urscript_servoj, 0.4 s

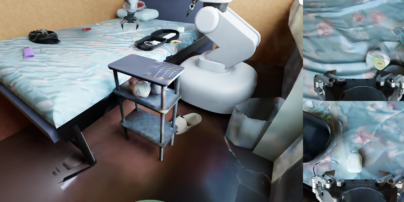R joints -78 -14 5 119 87 -20 7, 350 -360 149, 37 17 -91, 41 -91 0, 103. L joints 137 50 -59 -93 -100 3 -6, 562 202 112, 47 -30 -83, -64 -76 -9, 103. Camera -347 1148 407, 47 -63 -61, -81 -59 -2
servoj([-1.3542, -0.2440, 0.0847, 2.0808, 1.5265, -0.3432, 0.1247]) # right
rq_move(1) # right
servoj([2.3927, 0.8640, -1.0370, -1.6145, -1.7510, 0.0543, -0.0987]) # left
rq_move(2) # left

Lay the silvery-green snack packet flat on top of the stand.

rq_move(0) # right
servoj([2.4368, 1.0363, -1.0229, -1.5263, -1.7429, 0.0531, 0.0396]) # left
rq_move(0) # left
